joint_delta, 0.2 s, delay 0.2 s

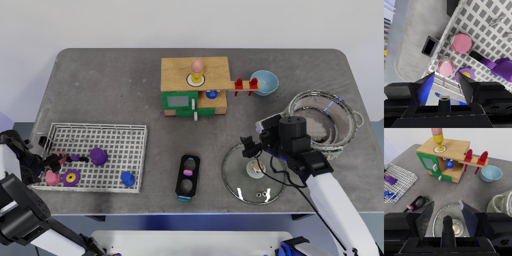R joints 14 69 61 -34 -15 -5, 334 -181 209, 60 40 -69, 45 -88 -11, 61. L joints 38 103 73 -59 1 9, 252 499 53, -1 0 -100, 49 -87 0, 58. Camera -4 8 915, 46 -1 -89, 0 -100 1

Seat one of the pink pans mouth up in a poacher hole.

R492641498821281433501 L498510477541499499499
